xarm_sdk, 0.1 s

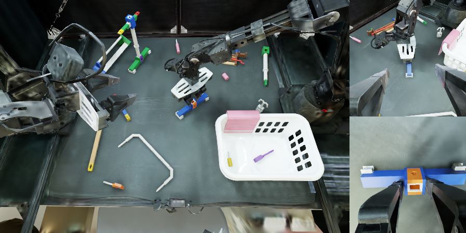R 28 -52 33, 0 -1 -100, 64 -77 0, 26. L -112 122 298, 61 -70 -37, -74 -67 3, 60. Camera -399 -5 674, 50 2 -87, 1 -100 -2
right.set_servo_cartesian([28.4, -51.9, 33.3, 179.8, 0.3, 39.6])
right.set_gripper_position(368)
left.set_servo_cartesian([-112.3, 121.8, 297.9, 175.3, -68.4, -43.7])
left.set_gripper_position(850)

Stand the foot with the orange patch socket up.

right.set_servo_cartesian([28.6, -51.7, 41.3, 179.8, 0.2, 39.6])
right.set_gripper_position(0)
left.set_servo_cartesian([-98.9, 122.7, 296.7, 178.7, -67.0, -45.6])
left.set_gripper_position(575)
